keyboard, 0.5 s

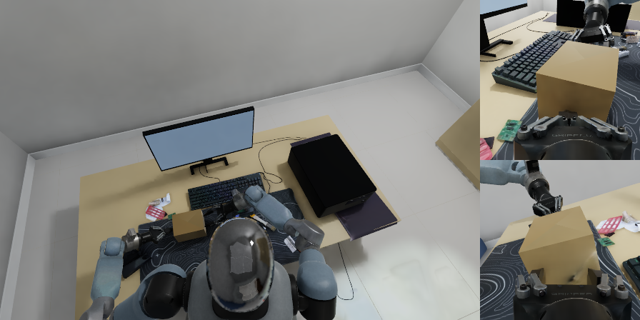R -193 1286 474, -87 37 -32, -22 29 93, 69. L -356 1294 432, 74 50 46, 54 -3 -84, 0. Camera 1367, -1 83 55, 100 1 0

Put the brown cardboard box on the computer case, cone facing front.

R> d2 r5 j1 x1 L> d2 r4
